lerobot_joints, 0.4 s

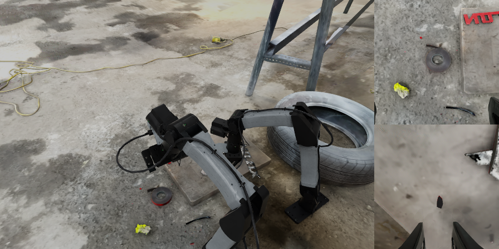R joints 29 107 83 -67 -1 -29, 298 -66 74, -2 0 -100, 85 -53 -2, 26. L joints 12 77 101 -84 6 11, 277 268 309, 50 0 -86, -2 -100 -1, 98. Camera -250 505 916, 66 -41 -63, -53 -85 0
{"right_j1.pos": 28.6, "right_j2.pos": 107.2, "right_j3.pos": 82.5, "right_j4.pos": -66.5, "right_j5.pos": -0.7, "right_j6.pos": -29.3, "right_grip.pos": 27, "left_j1.pos": 11.9, "left_j2.pos": 77.1, "left_j3.pos": 100.9, "left_j4.pos": -84.2, "left_j5.pos": 6.0, "left_j6.pos": 11.0, "left_grip.pos": 100}

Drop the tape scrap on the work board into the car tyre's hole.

{"right_j1.pos": 28.9, "right_j2.pos": 107.6, "right_j3.pos": 83.8, "right_j4.pos": -65.8, "right_j5.pos": -0.3, "right_j6.pos": -29.6, "right_grip.pos": 26, "left_j1.pos": 11.9, "left_j2.pos": 77.1, "left_j3.pos": 100.9, "left_j4.pos": -84.2, "left_j5.pos": 6.0, "left_j6.pos": 11.0, "left_grip.pos": 100}
